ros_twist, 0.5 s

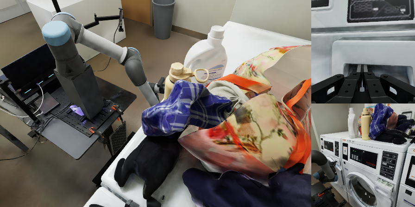R 478 439 29, 97 14 20, 14 -99 0, 1. Camera 788 -429 954, -33 56 -76, 86 51 0

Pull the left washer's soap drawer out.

twist: {linear: {x: -0.048, y: 0.002, z: 0.000}, angular: {x: 0.00, y: 0.00, z: 0.00}}
gripper: {position: 0.000}
